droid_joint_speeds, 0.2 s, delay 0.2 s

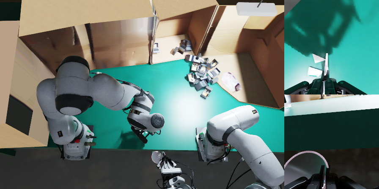R joints 22 -78 139 -125 20 122 138, -99 -132 -110, 92 11 -37, 8 -99 -10, 7. L joints -69 12 -17 -145 27 146 116, 51 2 22, 18 16 -97, 70 68 24, 3. Camera -300 29 1284, 42 -1 -91, 2 -100 1

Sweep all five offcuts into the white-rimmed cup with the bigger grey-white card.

[0.00, 0.00, 0.00, 0.00, 0.00, 0.00, 0.00, 1.00, -0.05, 0.06, -0.03, 0.11, -0.02, -0.07, -0.04, 1.00]
